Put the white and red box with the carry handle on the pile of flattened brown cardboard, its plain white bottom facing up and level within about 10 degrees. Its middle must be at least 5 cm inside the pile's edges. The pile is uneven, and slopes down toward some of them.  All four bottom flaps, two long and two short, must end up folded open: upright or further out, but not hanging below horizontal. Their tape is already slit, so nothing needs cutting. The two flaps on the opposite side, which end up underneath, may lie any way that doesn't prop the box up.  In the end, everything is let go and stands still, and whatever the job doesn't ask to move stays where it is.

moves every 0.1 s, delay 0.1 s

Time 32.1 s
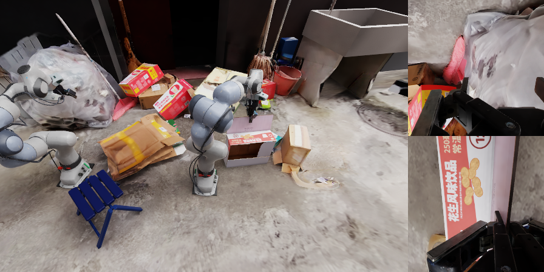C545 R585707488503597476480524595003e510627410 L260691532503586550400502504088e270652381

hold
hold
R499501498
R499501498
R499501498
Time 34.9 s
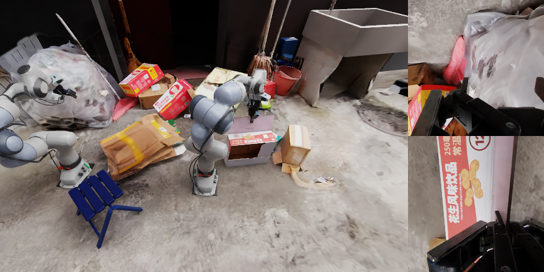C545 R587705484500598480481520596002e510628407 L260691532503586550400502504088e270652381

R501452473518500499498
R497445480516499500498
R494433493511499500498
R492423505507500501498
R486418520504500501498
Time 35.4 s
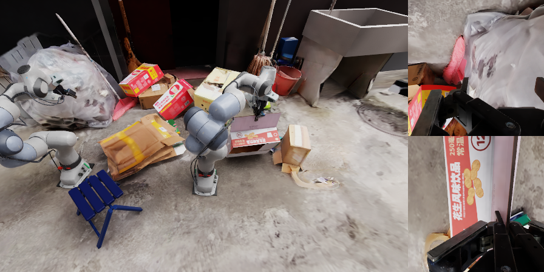C545 R589689474501600498481503598002e504633392 L260691532503586550400502504088e270652381

R480417532
R464428544
R452440553
R439453560498502502498
R430460562498502502498
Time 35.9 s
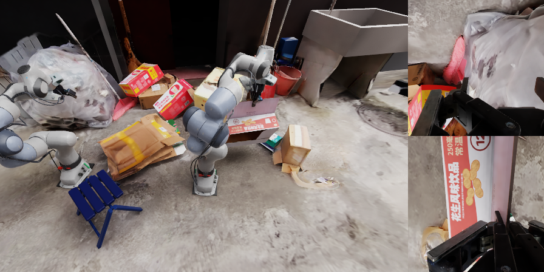C545 R578666482502600502479499598002e504632394 L260691532503586550400502504088e270652381

R425465561499502503498
R422466558500501503498
R417470549501500504498
R413474541502499504498
R406480530504498505498
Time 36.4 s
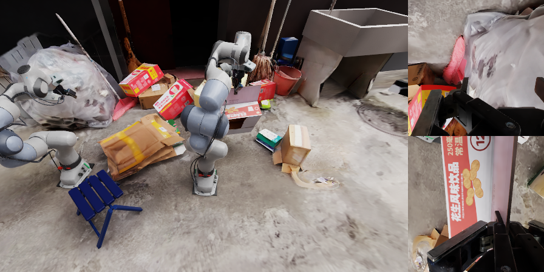C545 R550657501502600502479499598002e503630399 L260691532503586550400502504088e270652381

R400485521505497505498
R396488513507496505498
R393491506508496505498
R392494503508496505498
R392497504509496505498
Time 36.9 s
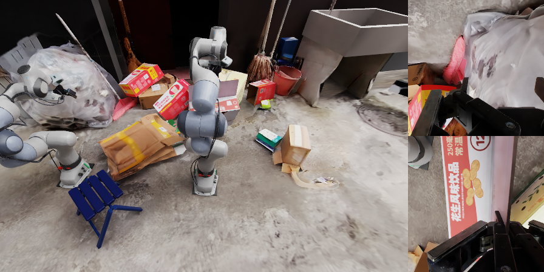C545 R515653508498600507473492596002e500631396 L260691532503586550400502504088e270652381

R393498506509496505498
R394499507509496506498
R394499508508496506498
R394498508508495506498
R394497508508495506498
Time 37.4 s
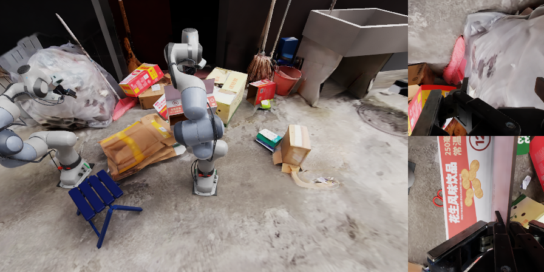C545 R477653509494598518467482592002e496635390 L260691532503586550400502504088e270652381

R394496508508495507498
R393495507507495507498
R392493508506495507498
R390491509505495507498
R387490511504494508498
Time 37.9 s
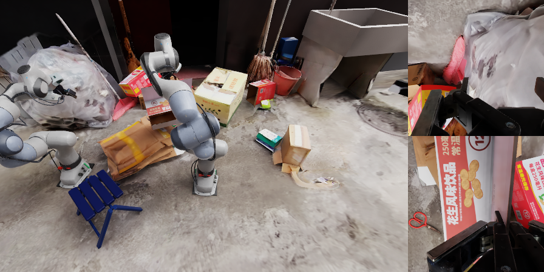C545 R441654510491595529461469587002e492636390 L260691532503586550400502504088e270652381

R386489513503494509498
R387488514503493509498
R387487514502493509498
R389486514502493509498
R396485514502494508498
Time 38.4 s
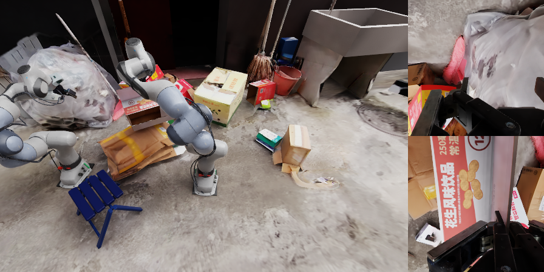C545 R402655511485591538455460580002e486633400 L260691532503586550400502504088e270652381

R402483513502494508498
R422480511500495509498
R441476509499496510498
R466472507498498509498
R482472504498499508498
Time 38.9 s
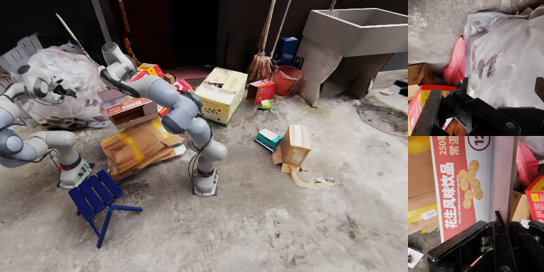C545 R372658514481589542451455574002e477631416 L260691532503586550400502504088e270652381

R491474502498500507498
R494477499498500506498
R494479499497500506498
R494480499497501506498e508495515
R495482499497500505498
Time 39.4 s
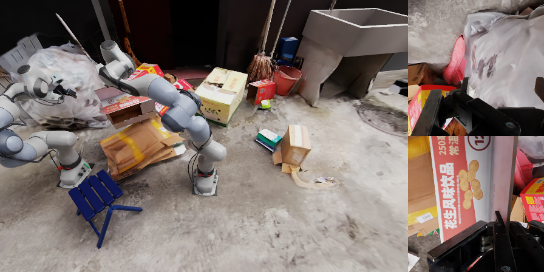C545 R369655515479588542452453574002e477631419 L260691532503586550400502504088e270652381

R498488499497500504498
R500494499498500502498
hold
R500503498
R499503497
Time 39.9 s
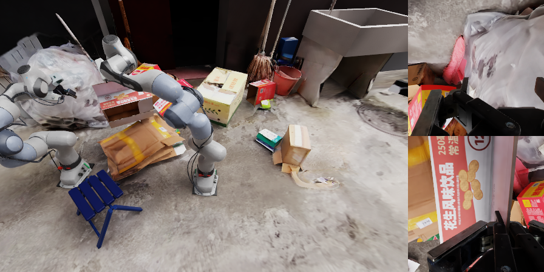C545 R369651516474588540454453575002e479630423 L260691532503586550400502504088e270652381

R499503498
R500502500
R501501501
R502501502
R502501502
R502501502
R502501502
R502501501
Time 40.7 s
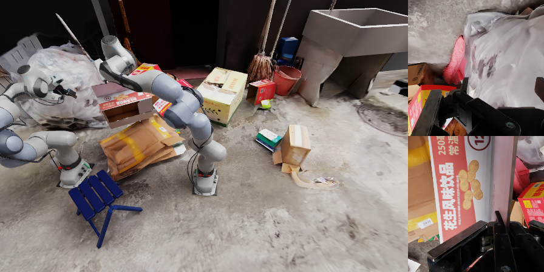C545 R368651515475588540454453575002e479630423 L260691532503586550400502504088e270652381

R501502501
hold
hold
hold
hold
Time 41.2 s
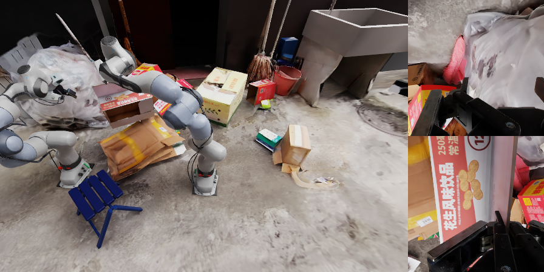C545 R369651515476588541454453575002e479630422 L260691532503586550400502504088e270652381

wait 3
R500504498
R502508496500499502498
R505517491502499502498
R509526487503499503498
R513531480504499503498
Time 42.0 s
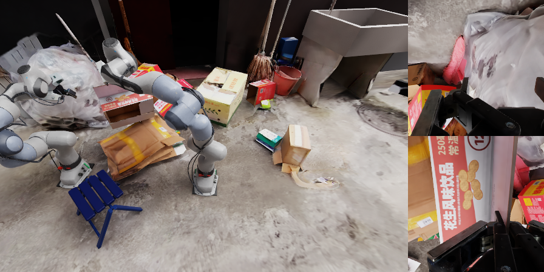C545 R370654514475588541454452575002e481630419 L260691532503586550400502504088e270652381

R517533476505500502498
R523530470506500501498
R527528465506500500498
R531528459507500500498
R534529455507500500498
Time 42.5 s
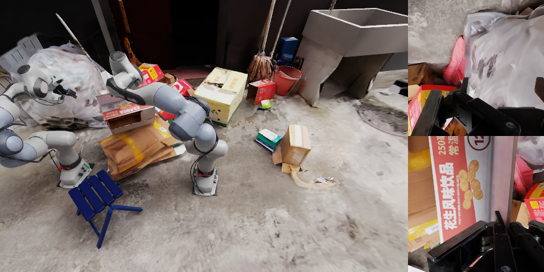C545 R376663502470585544457447573002e489633400 L260691532503586550400502504088e270652381

R537534453507500501498
R538538452506500501498
R539542453506500501498
R539546454505500500498
R538551457505500500498
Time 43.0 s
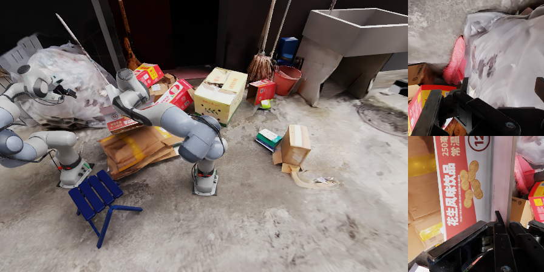C545 R385670485467581550459441569002e500641380 L260691532503586550400502504088e270652381

R537554459505500500498
R535557464505501500498
R535560467505502500498
R531560473504502500498
R528560479504502500498
